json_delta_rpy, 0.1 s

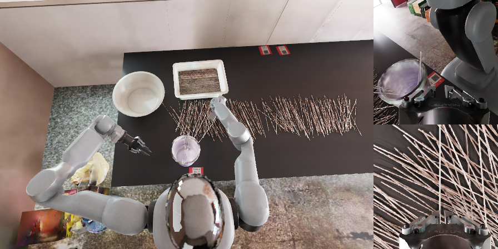R 640 -233 16, 13 -10 -99, 63 78 0, 11. L 305 224 327, -37 -68 -63, -71 65 -27, 19. Camera 52 12 1389, 37 -1 -93, -4 -100 -1

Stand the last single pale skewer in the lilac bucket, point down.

{"right": {"position": {"x": -0.3, "y": -0.1, "z": -0.3}, "grip": 0.00}, "left": {"grip": 0.20}}
